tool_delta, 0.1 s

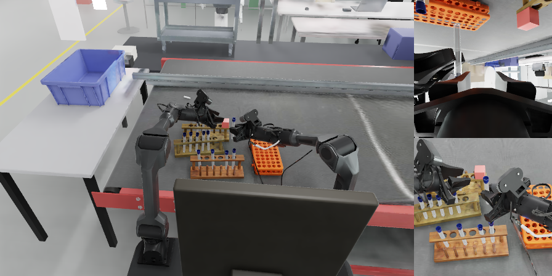R 123 730 976, -67 32 67, -71 -1 -70, 11. L 51 689 1002, 82 39 42, -45 -3 89, 36. Camera 927, 0 63 78, 100 0 0

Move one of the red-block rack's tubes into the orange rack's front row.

R510494476501499500489 L530533496497502496501
